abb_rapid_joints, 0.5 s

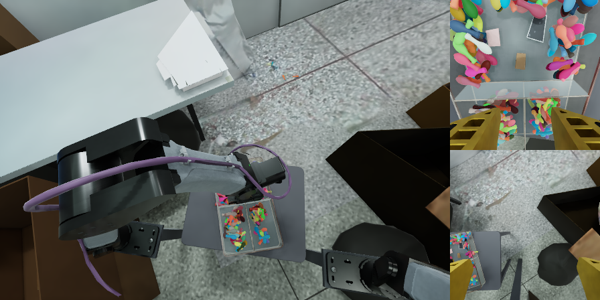R joints -12 77 98 -83 -5 -11, 278 -355 316, 49 -2 -87, 0 -100 2, 93. L joints -63 122 63 -28 0 -79, 162 -2 -69, 3 -5 -100, 29 -96 6, 43. Camera 51 0 561, 37 11 -92, 13 -99 -7
T_ROB_R: MoveAbsJ [-12.1,76.9,98.4,-82.7,-5.0,-10.9], vmax, fine, tool0;
T_ROB_R: g_MoveTo 93.0;
T_ROB_L: MoveAbsJ [-62.5,122.0,63.3,-28.2,0.1,-79.0], vmax, fine, tool0;
T_ROB_L: g_MoveTo 42.7;

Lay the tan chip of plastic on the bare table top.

T_ROB_L: MoveAbsJ [-59.6,133.8,69.1,-25.9,-0.1,-75.8], vmax, fine, tool0;
T_ROB_L: g_MoveTo 33.0;
